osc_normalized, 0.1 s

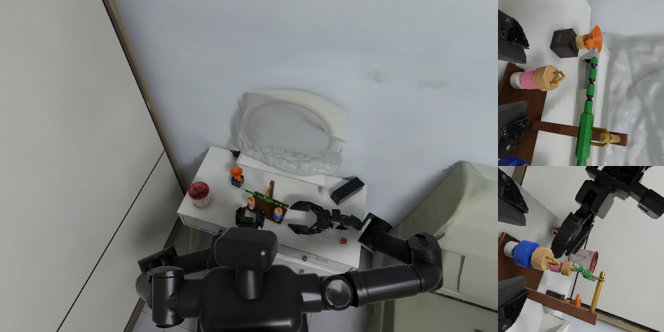R 346 -172 70, 24 96 -17, 95 -19 25, 62. L 390 -14 58, 93 -14 -34, -15 -99 0, 47. Camera -157 -5 1175, 57 0 -82, -3 -100 -2

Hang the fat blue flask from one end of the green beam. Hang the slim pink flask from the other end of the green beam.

[0.016, 0.012, -0.014, -0.005, 0.058, 0.011, -0.50, -0.003, -0.002, 0.003, -0.004, 0.002, -0.001, -0.15]
